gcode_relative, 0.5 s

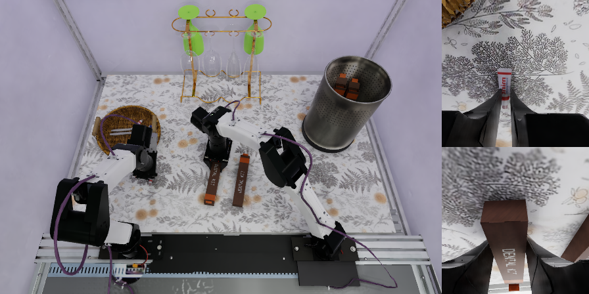R 285 40 13, -1 -1 -100, -18 -98 1, 35. L 243 276 19, 32 0 -95, -1 -100 -1, 10. Camera -171 14 943, 50 1 -86, 1 -100 -1

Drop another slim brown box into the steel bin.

T1 G91 G1 X12.2 Y-45.0 Z60.0 A-0.4 B0.3 C-16.5 S24.2
T2 G91 G1 X61.6 Y35.7 Z58.0 A-0.1 B-2.0 C5.0 S7.2
